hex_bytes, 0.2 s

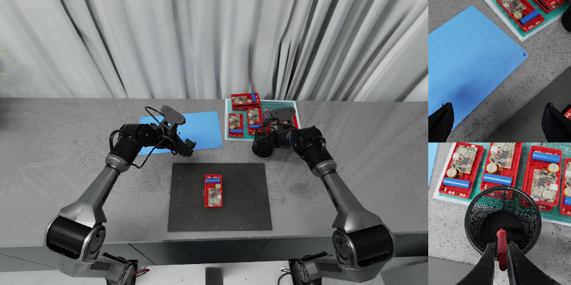R 214 683 480, -13 79 60, 98 -1 21, 8. L -91 676 467, 45 73 52, 78 -3 -62, 80. Camera 821, 2 83 56, 100 -2 0

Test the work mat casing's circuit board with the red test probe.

7F7804804800800800AE280080080080080080033B
